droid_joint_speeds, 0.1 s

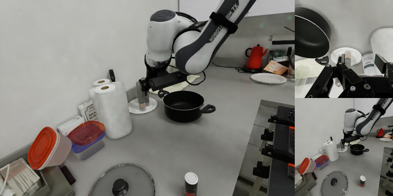R joints 38 23 -26 -120 -28 158 68, 646 122 252, 37 -24 -90, 47 88 -4, 66. Camera 250 595 549, 60 -65 -46, -77 -63 -11

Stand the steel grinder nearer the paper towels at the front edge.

[-0.07, 0.18, -0.07, 0.25, 0.06, 0.00, 0.03, 0.26]
